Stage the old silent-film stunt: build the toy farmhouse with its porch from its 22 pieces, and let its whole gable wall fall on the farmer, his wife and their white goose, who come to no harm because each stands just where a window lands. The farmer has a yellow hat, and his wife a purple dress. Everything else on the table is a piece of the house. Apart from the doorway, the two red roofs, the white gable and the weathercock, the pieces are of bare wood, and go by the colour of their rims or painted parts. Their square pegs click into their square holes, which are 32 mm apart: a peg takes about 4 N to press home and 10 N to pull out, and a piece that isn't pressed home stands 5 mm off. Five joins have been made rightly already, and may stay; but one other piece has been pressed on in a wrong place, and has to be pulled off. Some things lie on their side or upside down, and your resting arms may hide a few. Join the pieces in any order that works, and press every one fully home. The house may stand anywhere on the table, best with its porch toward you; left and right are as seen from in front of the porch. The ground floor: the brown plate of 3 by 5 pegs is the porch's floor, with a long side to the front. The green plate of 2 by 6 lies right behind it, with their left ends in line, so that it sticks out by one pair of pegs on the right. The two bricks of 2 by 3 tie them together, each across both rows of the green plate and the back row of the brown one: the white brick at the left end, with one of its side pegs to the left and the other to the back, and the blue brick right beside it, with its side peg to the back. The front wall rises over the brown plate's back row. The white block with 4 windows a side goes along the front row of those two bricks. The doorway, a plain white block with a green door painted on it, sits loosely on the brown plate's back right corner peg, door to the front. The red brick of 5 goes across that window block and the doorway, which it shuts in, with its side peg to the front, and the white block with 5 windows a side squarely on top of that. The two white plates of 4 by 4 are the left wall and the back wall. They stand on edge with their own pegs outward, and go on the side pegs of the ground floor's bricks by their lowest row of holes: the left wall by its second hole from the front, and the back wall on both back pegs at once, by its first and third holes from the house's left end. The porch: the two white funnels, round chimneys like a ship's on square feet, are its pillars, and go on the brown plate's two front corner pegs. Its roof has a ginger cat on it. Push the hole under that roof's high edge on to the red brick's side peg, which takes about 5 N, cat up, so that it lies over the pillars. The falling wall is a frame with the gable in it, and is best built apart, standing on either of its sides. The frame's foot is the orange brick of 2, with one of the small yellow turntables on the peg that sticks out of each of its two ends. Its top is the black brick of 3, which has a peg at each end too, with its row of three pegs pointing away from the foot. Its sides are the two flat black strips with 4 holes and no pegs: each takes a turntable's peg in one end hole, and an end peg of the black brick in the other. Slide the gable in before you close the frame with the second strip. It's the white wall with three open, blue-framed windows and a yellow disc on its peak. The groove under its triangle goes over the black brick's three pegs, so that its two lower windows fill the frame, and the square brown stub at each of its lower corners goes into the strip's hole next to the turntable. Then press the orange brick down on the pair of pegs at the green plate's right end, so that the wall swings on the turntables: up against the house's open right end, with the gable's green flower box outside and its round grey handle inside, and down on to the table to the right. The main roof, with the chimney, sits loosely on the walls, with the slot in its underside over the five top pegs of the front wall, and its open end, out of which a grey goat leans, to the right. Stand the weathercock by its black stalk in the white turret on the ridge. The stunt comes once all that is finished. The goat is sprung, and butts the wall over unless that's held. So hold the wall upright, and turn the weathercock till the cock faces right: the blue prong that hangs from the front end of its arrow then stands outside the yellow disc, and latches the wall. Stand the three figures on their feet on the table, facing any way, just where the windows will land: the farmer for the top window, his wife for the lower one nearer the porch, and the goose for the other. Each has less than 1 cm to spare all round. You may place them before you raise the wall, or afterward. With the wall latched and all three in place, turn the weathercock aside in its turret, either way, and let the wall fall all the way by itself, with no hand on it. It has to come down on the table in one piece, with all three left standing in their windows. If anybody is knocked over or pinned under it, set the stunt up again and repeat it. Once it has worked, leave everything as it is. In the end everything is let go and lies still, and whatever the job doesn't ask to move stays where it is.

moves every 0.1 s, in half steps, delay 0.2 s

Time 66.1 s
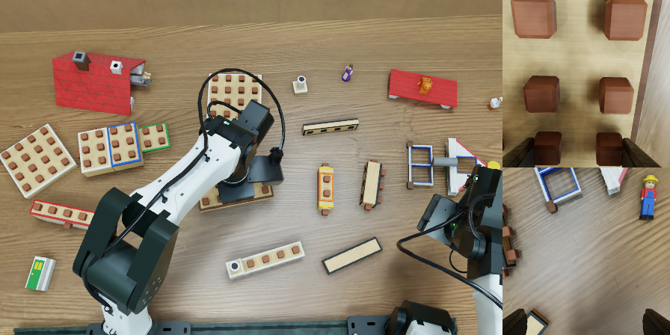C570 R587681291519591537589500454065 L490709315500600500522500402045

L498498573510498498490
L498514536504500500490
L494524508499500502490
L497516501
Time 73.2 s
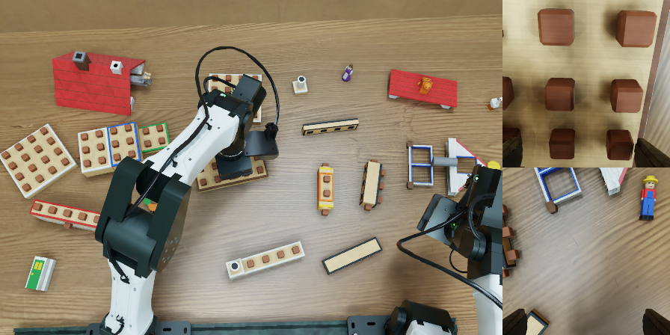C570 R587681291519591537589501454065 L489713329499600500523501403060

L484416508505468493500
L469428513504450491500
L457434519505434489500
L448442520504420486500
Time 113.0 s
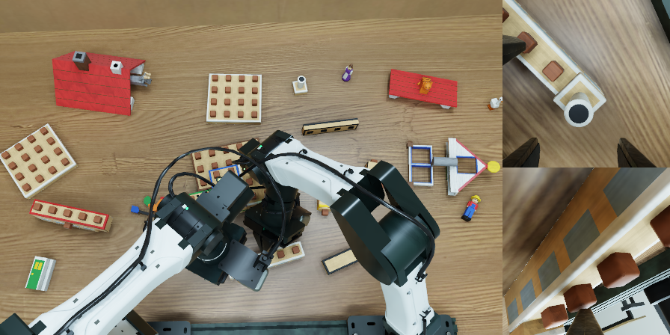C570 R507709277484574435576467444000 L489696273522597487453499412042

R540550504507488477500
R545556506508488475500
R550560506510486472500
R550560506510486472500
R553564507511484470500
R557570509513484469500
R561574510514482467500
R565578510515482465500
R565578510515482465500
R564576512515482465500
R564576514515482465500
R562576513515482465500
R564576512515482465500
R564576512515482465500
R564576512515482465500
R564576512515482465500
R564576512515482465500 L505506498
R564576512515482465500 L509512493497498501500
R564576512515482465500 L510528491
R564576512515482465500 L509540489497498501500
R564576512515482465500 L502542484494498504500
R564576514515482465500 L500542480491498505500
R564576514515482465500 L501540483491498505500
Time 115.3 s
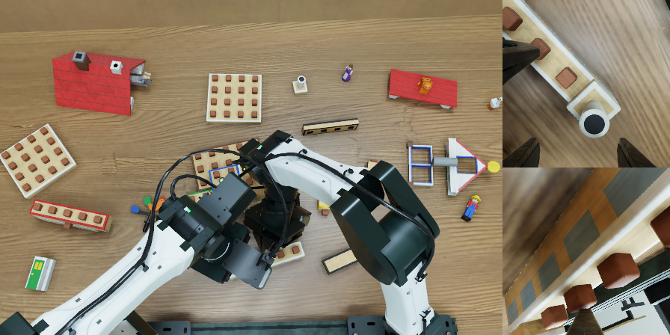C570 R507709277484574435576467444000 L491698275524596490454503411042

R564576512515482465500 L500542480491498507500
R564576512515482465500 L500542480491498507500
R564576512515482465500 L497534481491498507500
R564576512515482465500 L497532481492498508500
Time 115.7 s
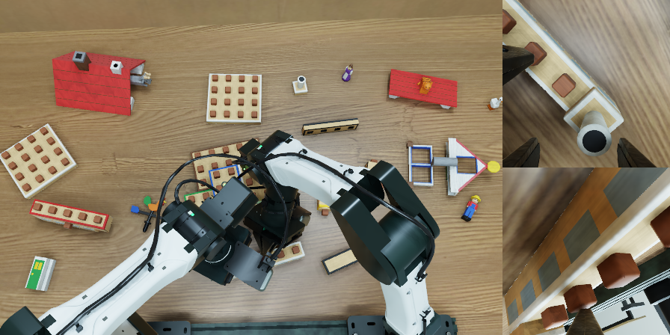C570 R507709277484574435576467444000 L492701274525596490454503411042

R564576512515482465500 L499534482493500506500
R564576512515482465500 L493532486493500506500
R564576512515482465500 L487528490492500508500
R564576512515482465500 L489524491493500506500
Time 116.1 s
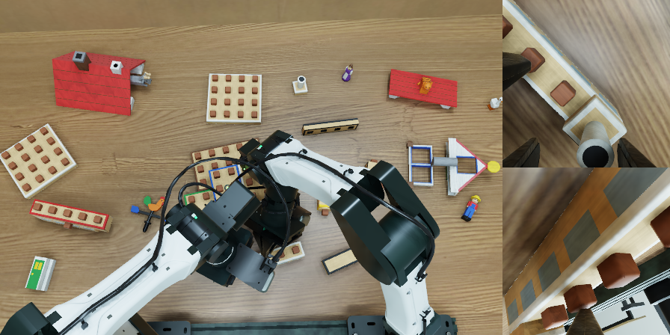C570 R507709277484574435576467444000 L493703274525596490454503411042

R564576512515482465500 L491522490493502506500
R564576512515482465500 L491522490493502506500
R564576514515482465500 L491522490493502506500
R564576514515482465500 L491520490493500506500
R564576512515482465500 L491520490493500506500
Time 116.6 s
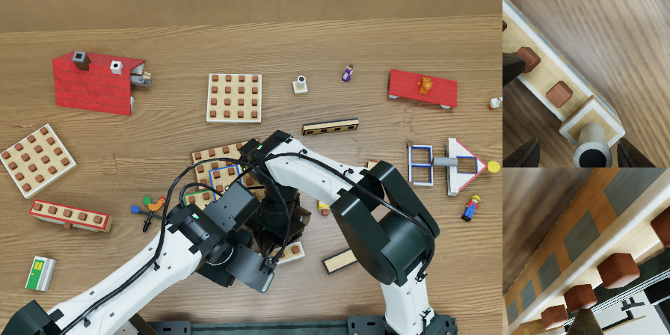C570 R507709277484574435576467444000 L492704274525596490454503411042

R564576512515482465500 L491520490493500506500
R564576512515482465500 L491520490493500506500
R564576512515482465500 L491520490493500506500
R564576512515482465500 L491520490493500506500
R564576512515482465500 L493516491496500505500
R564576512515482465500 L496510494
R564576512515482465500 L499504497
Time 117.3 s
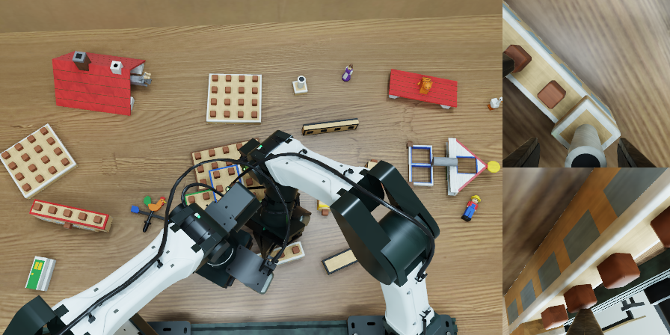C570 R507709277484574435576467444000 L492705273523597488453500411042

R564576514515482465500
R564576514515482465500
R564576512515482465500 L501502498500500500460
R565576510515482465500 L501502498500500500460
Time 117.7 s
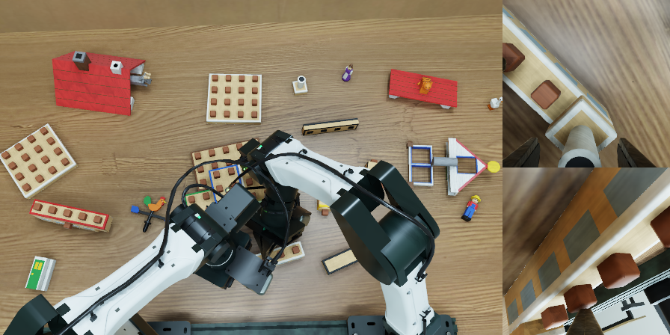C570 R507709277484574435576467444000 L491706273523597487454499411042

R564576512515482465500 L501502498500500500483
R564576514515482465500 L500502500500500500484
R564576514515482465500 L500502500500500500484
R564576512515482465500
R564576512515482465500
R564576512515482465500
R564576512515482465500
R564576512515482465500
R564576512515482465500
R564576512515482465500
R564576512515482465500
R564576512515482465500 L514478512508500492490
R564576514515482465500 L527454524515500485490
R564576514515482465500 L531448524514500482490
R564576512515482465500 L535442525516502478490
R564576512515482465500 L540436528516502476490
R564576512515482465500 L545430527516502472490
R564576512515482465500 L544424525516502472490
R564576512515482465500 L543418522514502471490
R564576512515482465500 L543412522514502471490
R564576512515482465500 L543410522513502473490
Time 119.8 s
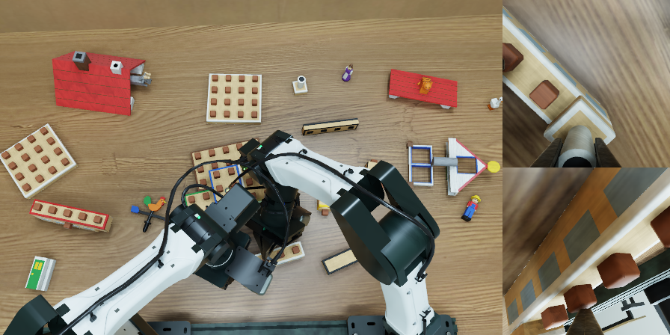C570 R507709277484574435576467444000 L491705272523597487453499411017

R564576512515482465500 L536430517511502479490
R564576514515482465500 L517454507505502489490
R564576514515482465500 L508472501502502494490
R564576512515482465500 L506482500502500496490
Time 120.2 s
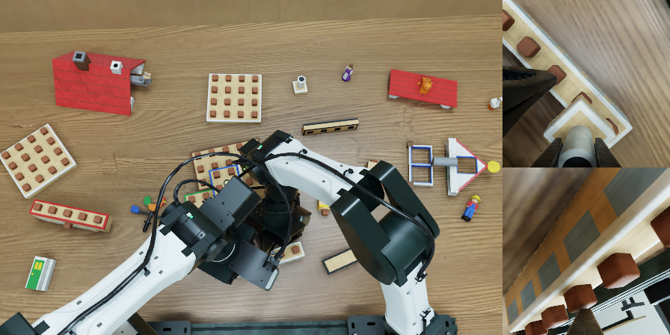C570 R507709277484574435576467444000 L496697275532594492454508412017

R564576512515482465500 L504490502501500498490
R564576512515482465500 L501496498497500501490
R564576512515482465500 L498500495
R564576512515482465500 L496506494494500504490
R564576512515482465500 L495508491494500504490
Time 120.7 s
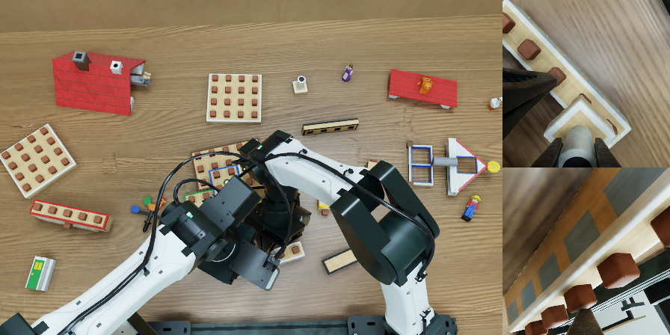C570 R507709277484574435576467444000 L496697275532594491454508412017

R564576512515482465500 L497508492494500504490
R564576512515482465500 L496502494
R564576512515482465500 L498500495
R564576514515482465500 L498498495
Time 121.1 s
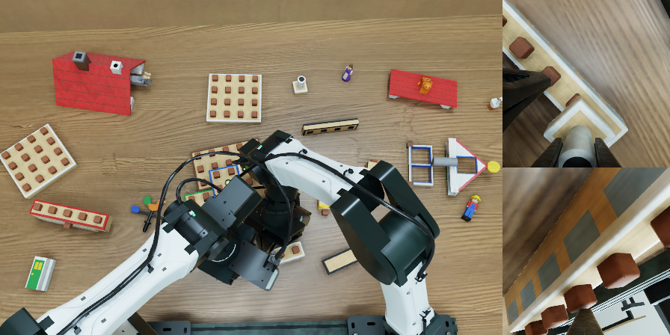C570 R507709277484574435576467444000 L496698274531595490453505412017

R564576514515482465500 L498498495
R564576512515482465500 L498498495
R564576512515482465500 L498498495
R564576512515482465500 L498498495
R564576512515482465500 L498498495
R564576512515482465500
R564576512515482465500
R564576512515482465500
R564576512515482465500
